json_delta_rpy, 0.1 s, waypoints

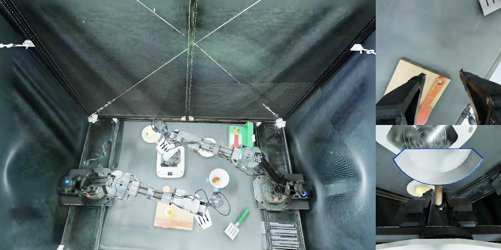R 206 133 143, 15 48 -87, -74 63 22, 14. L -136 -79 105, -8 -22 -97, -88 -44 17, 46. Camera -206 16 1263, 43 -2 -90, 2 -100 3

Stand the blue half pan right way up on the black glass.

{"right": {"position": {"x": 9.7, "y": 20.1, "z": -40.0}, "rotation": {"roll": -5.1, "pitch": -10.0, "yaw": 8.4}, "grip": 0.00}, "left": {"position": {"x": -20.6, "y": 39.7, "z": 20.0}, "rotation": {"roll": 12.3, "pitch": -4.4, "yaw": -17.8}}}
